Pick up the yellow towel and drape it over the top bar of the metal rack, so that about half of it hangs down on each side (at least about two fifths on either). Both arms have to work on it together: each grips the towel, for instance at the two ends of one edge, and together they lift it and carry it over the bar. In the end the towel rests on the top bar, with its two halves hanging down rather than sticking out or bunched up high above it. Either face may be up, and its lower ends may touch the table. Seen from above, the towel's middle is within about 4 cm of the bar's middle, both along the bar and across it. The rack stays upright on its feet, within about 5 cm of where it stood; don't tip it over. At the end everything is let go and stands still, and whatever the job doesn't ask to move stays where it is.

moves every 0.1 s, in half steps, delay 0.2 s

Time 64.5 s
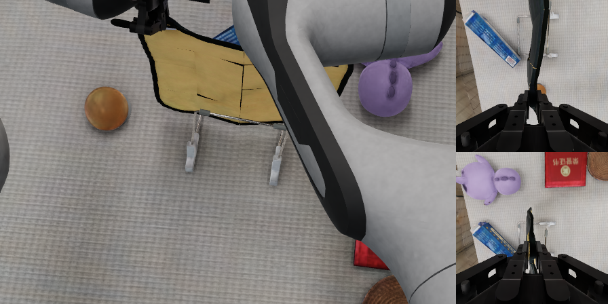C573 R530695346500600500483500401009e547617227 L478695355500600501483501401009e435617243

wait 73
R499502486 L495502486
R498504472 L490502473
R496512448 L484512451
R495520426 L481522431
R494526410 L478532417
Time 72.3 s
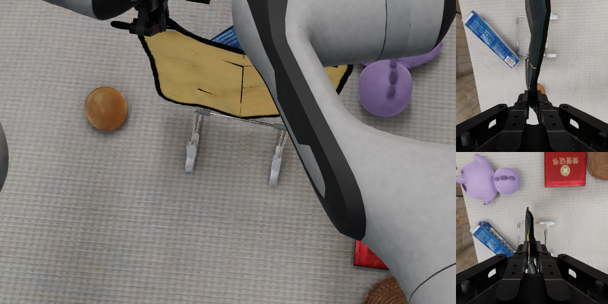C573 R530695345499600500483500401009e547617226 L478695353500600500483500401009e434617241

R491530402 L480536413
R491532400 L480538411
R491532398 L480538411
R495524424 L485528437
R495524432508502497491 L486528443508502499491
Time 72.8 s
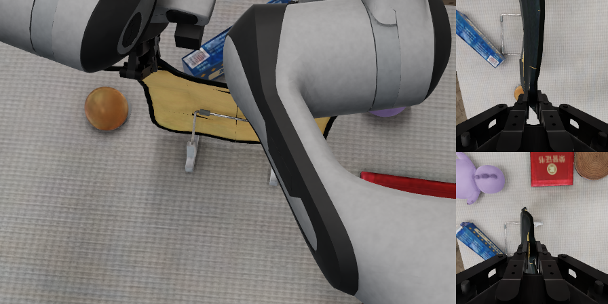C573 R527700333499600498483498401009e546614218 L475699340500600498483498401009e432614231

R496524440508502497491 L488528451510504499491
R498526442510502497491 L489530455510502499491
R499522454508502497491 L491524465508502497491
R501520458508502497491 L492522469508502497491
R501518464508502497491 L492520475508502499491
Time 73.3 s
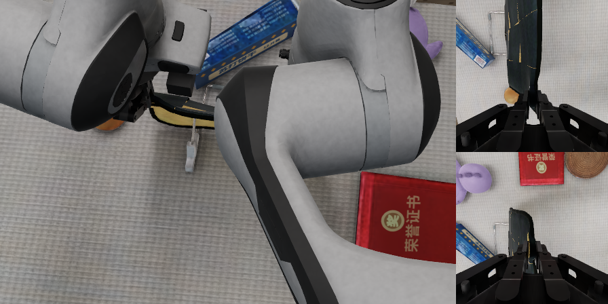C573 R526704323499600499483499401009e546612208 L473703331500600500483500401009e431612222

R502518468508502497491 L494520476508504499491
R502518468508500495491 L494520476508504499491
R504516470508500495491 L494518478508504499491
R504516470508500497491 L494518478506502500491
R504514470508502497491 L494516478506502500491
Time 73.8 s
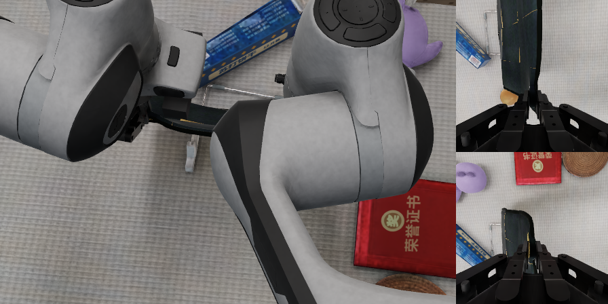C573 R525707319499600501483501401009e545612204 L472706327500600502483502401009e430612217

R504512474508502497491 L497514482506502500491
R506508477506502496491 L497510488506502500491
R507506481506500496491 L499508492506502500491
R507504485 L500506494506502500491
R509504487 L500504496
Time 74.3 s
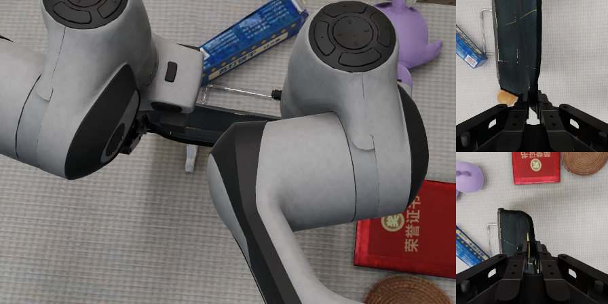C573 R524709316500600503483503402009e545612201 L472708324500600503483503401009e429612215

R509504487 L500504496
R509502487 L500504496
R507500491 L500504494
R508498495 L498502496
R508498501
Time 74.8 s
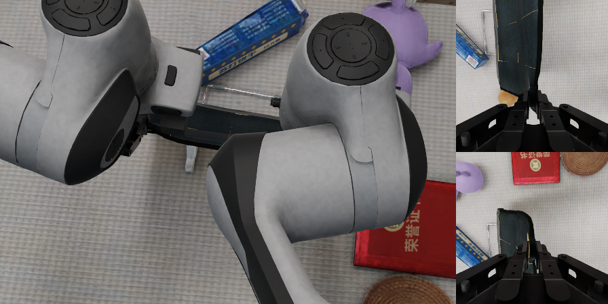C573 R524709315500600504483504402009e545612199 L472709324501600504483505402009e429612214

R506500504
R506502506 L496500502
R504502506 L496500502
R504502504 L496500502
R504502504 L496500502
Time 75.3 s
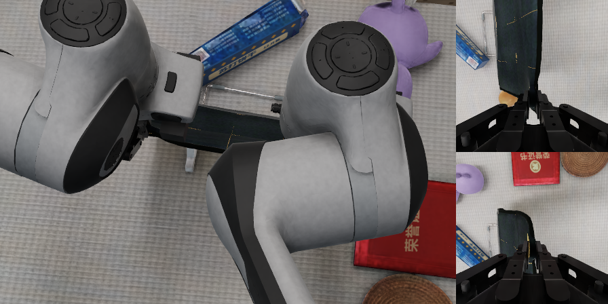C573 R525709314501600506483506402009e545612197 L472709323501600506483506402009e429612213

R504502504 L494500502
R502502504 L494500502
R502502504 L494500502
R502502504 L494500502
R502502504 L494500502
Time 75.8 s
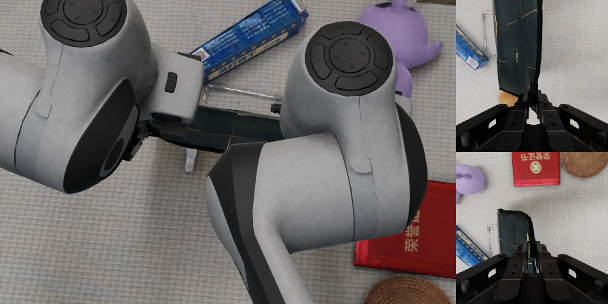C573 R525709314501600506483506402009e545612197 L472709323501600506483506402009e429612213

R502502504 L494500502
R502502504 L494500502
R502502504 L496500502
R502502504 L496500502
R502502504 L496500502
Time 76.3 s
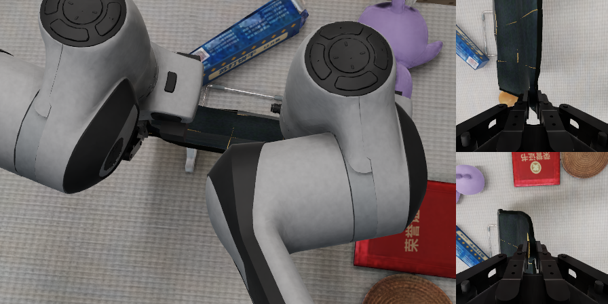C573 R525709314501600506483506402009e545612197 L472709323501600506483506402009e429612213

R502500504 L496500502
L496500502
L496500502
L496500502
hold
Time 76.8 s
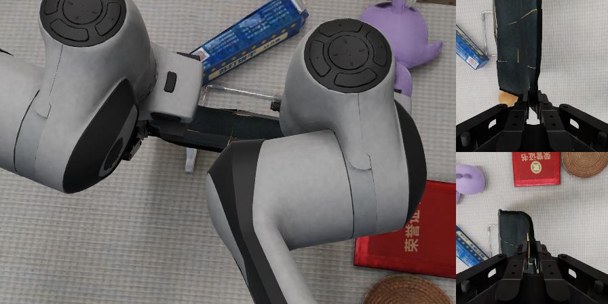C573 R525709314501600505483506402009e545612198 L472709323501600506483506402009e429612213

hold
R504500498
R504500498
R501514484502500500491 L495514488502500500491
R498526470 L494526474
R495550452508500499491 L491550457508500497491
R489568437512500499491 L490568443512500497491
R491562436512500499491 L490562441512500497491
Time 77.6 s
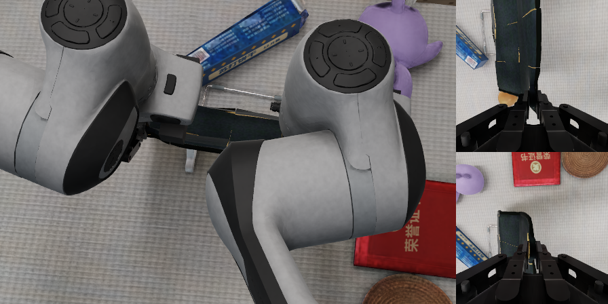C573 R525711314501600505483505402009e545612198 L472710323501600506482506402009e428612212

R491564432514500499491 L492566438514500497491
R491564434518502499491 L494568440516498497491
R494550444516502499491 L496556450514498495491
R494560448518502499491 L497566456514498495491
R497566456518502499491 L499574462514498495491
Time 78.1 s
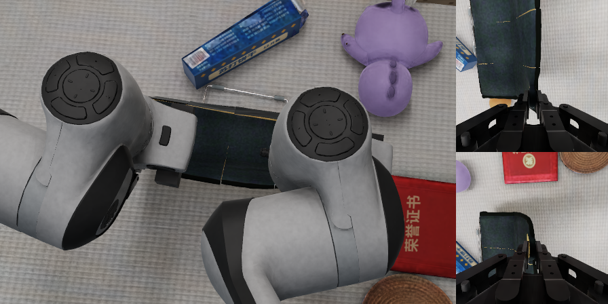C573 R523724307502600510483510402009e544612196 L470723316501599512481512402009e428612209

R497552464516502499491 L502560472512496495491
R500562472514502499491 L502570478510496497491
R501572484512502499491 L503580490510496497491
R504576498500502502491 L506584504498496498491
R505578508488502505491 L507586514486496501491
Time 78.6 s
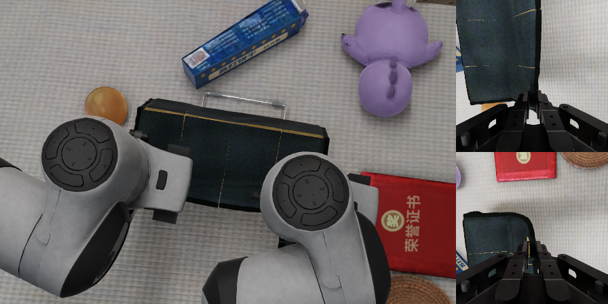C573 R522736302504598517484518403009e543612196 L469735311503598519481519404009e428612209

R504562526475504508491 L506568532472496504491
R507544542469504508491 L507548546466494504491
R507528548467502510491 L508532552466494504491
R507516546471502510491 L508522550470496502491
R505510536477504510491 L503518542476498502491
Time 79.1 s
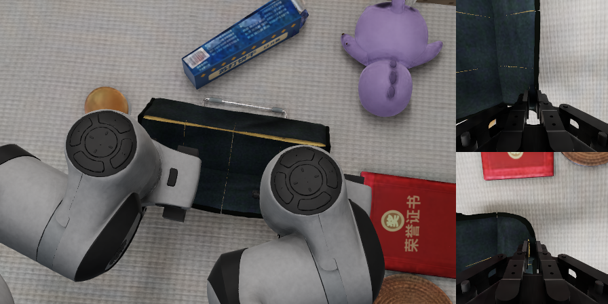C573 R523746303504600508484509402009e543613208 L470745312500600509481509402009e432612222

R502508526481504509491 L500516532480500499491
R499506518485502509491 L498514526482500499491
R499504516485502509491 L498510522484500499491
R499502516487502511491 L498510522484498499491
R499502512489502511491 L497510520486498499491
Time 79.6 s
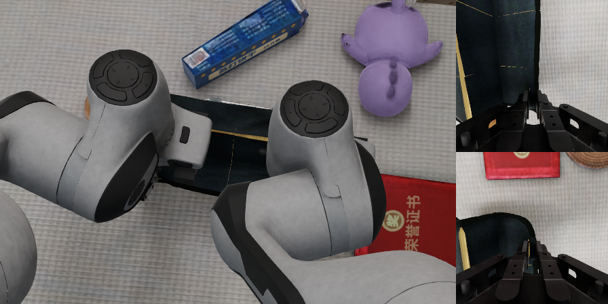C573 R524748310503600496483496401009e545615220 L472746319498600497482497402009e434614233

R499502508491502509491 L497510516490498499491
R498502502495502508491 L497512510492500497491
R498502498495502508491 L496512506494500496491
R498502496497502508491 L494510504494500496491
R498500496497502508491 L496510504
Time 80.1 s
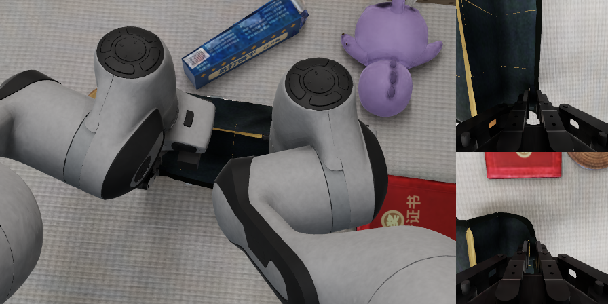C573 R525748313502600491483491402009e545616224 L472746321497600492482492402009e434615237

R498500496496502506491 L496508504
R498500496496502506491 L496510504
R498500496496502506491 L496510504
R498502496498502506491 L496510504
R498502496499502508491 L496510504
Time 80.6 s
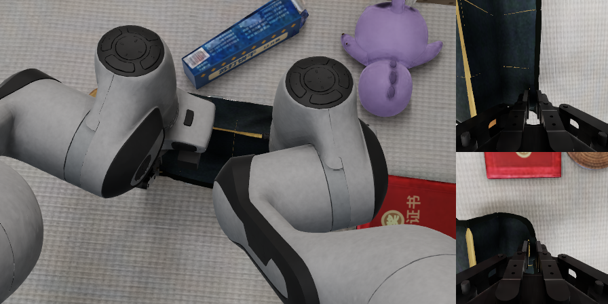C573 R525748312502600491483491402009e545616224 L472746321497600492482491402009e435615237

R498502496499502508491 L496510504
R498502496499502508491 L496510504
R498502496499502508491 L496510504
R498502496499502508523 L496510504496498496523
R498502496499502508523 L496510504496498496523
R498502496498502506523 L496510504496498496523
R490502497499500508512 L502508504498500496512
R478500496499498508500 L516508501
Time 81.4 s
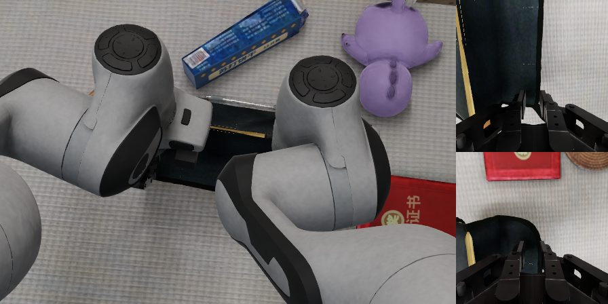C573 R526748313502599490482490402026e546616224 L470746321496600491483491402026e434615238

R471500494500498506500 L526504498
R476500496 L526502498
R480500497 L522498500
R488500499 L516498501
L510498501
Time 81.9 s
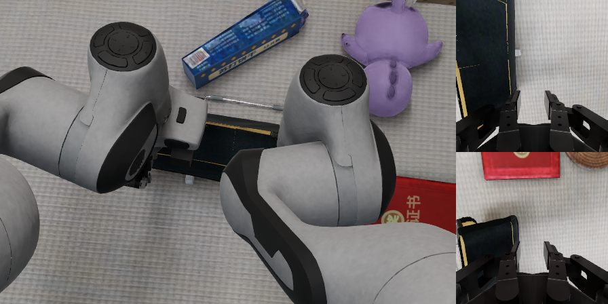C573 R525748312499599489483489402032e546616224 L470748321496599490482490402032e434616239

L506500500
R504476500 L502478496
R504452498 L500454494502500498500
R506410496506502500500 L497412492504500500500
R509372491508500497500 L491374485506500500500
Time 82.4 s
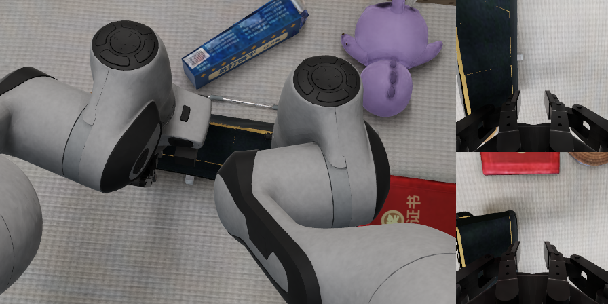C573 R524748312498599489483489402032e545616223 L472747322498600490483490402032e434615238

R519344487510500497500 L483348481508500499500
R529332482510498495500 L474336480510502499500
R555342478510498497500 L455348481510500501500
R578358476510498497500 L439366486510500501500
R587402480508500497500 L437410491508500501500
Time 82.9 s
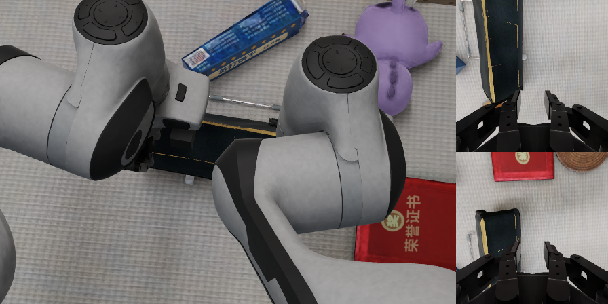C573 R525728312499600494482494402032e545613211 L472727323500600494482495402032e432613227

R579442480 L441448492
R563472481 L449478492
R549490480500500498500 L457492491500498502500
R539494481 L461496489
R535490481 L463496489
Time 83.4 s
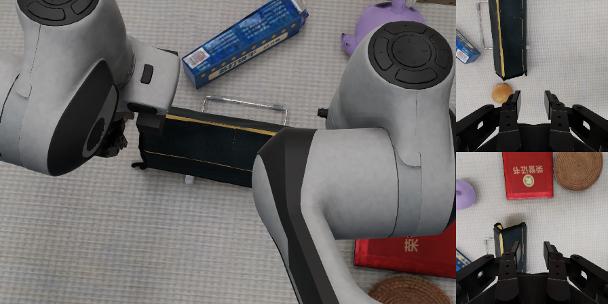C573 R537713311499600499482499402032e545612198 L465712324501600500481500402032e429612216

R535486481502498496500 L465494486
R535484481 L465494486
R535484481 L465494486
R535484481 L467492486502498502500
R529486482 L469492486
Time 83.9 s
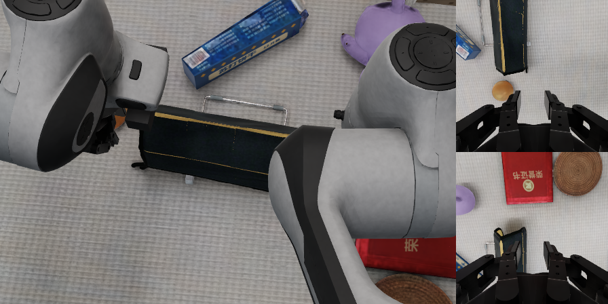C573 R541714311498600499482498402032e546612198 L462712325501600500482500402032e429612216

R525486482 L473492484
R521488482 L477492484
R519488483 L479492481
R519488483 L479492481
R519488483 L479492481
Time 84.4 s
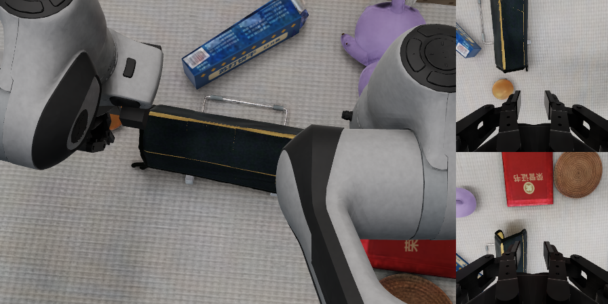C573 R542713310498600499482499402032e546612197 L461712325501600500482500402032e428612216

R517488485 L479494483
R515490487 L483496485
R509494491 L489498491
R504498496 L496500496
hold
R500504504 L500504504
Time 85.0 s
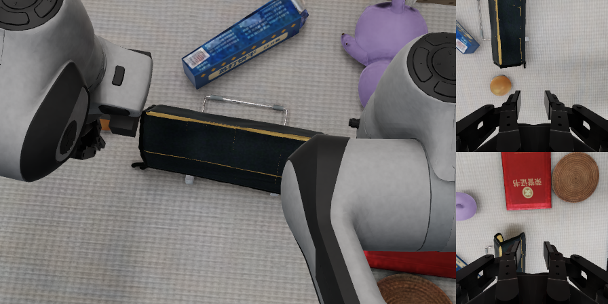C573 R544711308500600500482500402032e545612194 L458711323501600501483501401032e428612212

R498504504 L500504504
R498504504 L500504504
R498502504 L500504504
R498502504 L500502504
R498502504 L500502504
R498502504 L500502504
R498502504 L500502504
R498502504 L500502504
R498502504 L500502504
R498502504 L502500504
R498502504 L502498506
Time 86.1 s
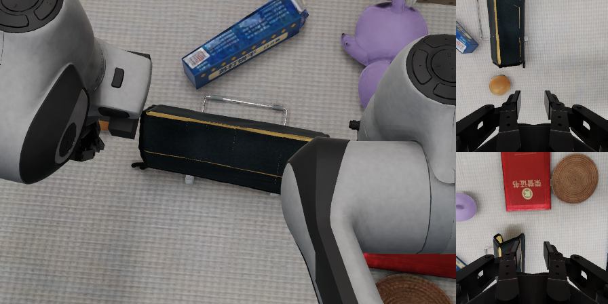C573 R545711308501600500483500402032e545612193 L458711323501600501483501402032e428612212

R498502504 L502498506
R498502506 L502496506
R498500506 L502498504
R498498506
R498496506
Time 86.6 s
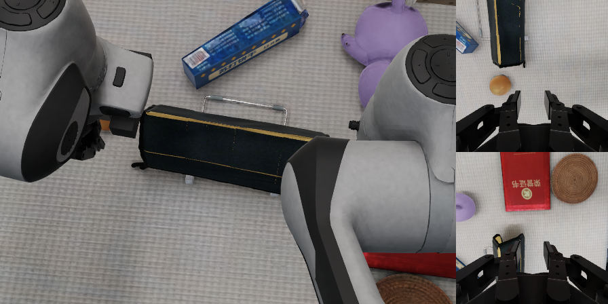C573 R545712308500600499483499402032e545612194 L458712323500600501482501402032e428612213

R498498504
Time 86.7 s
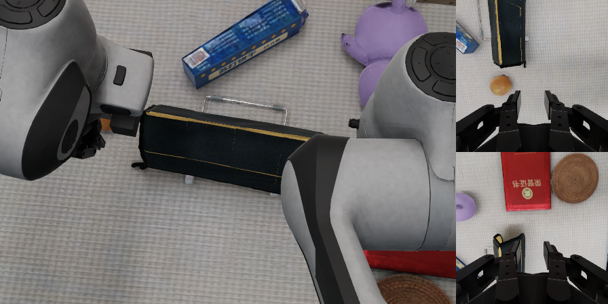C573 R545712308500600499483499402032e546612194 L458711323501600501482501402032e428612213

done
